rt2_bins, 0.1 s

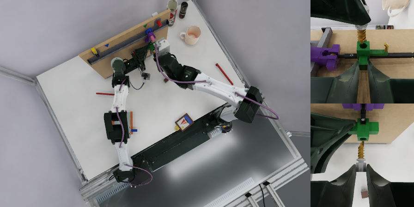R 441 -120 188, 87 1 -49, 2 -100 1, 17. L 517 -97 177, 0 -100 0, 0 0 -100, 14. Camera 166 55 958, 10 -6 -99, -49 -87 1

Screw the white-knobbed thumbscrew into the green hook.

0 128 128 128 128 128 128 255 128 128 128 128 128 128 255
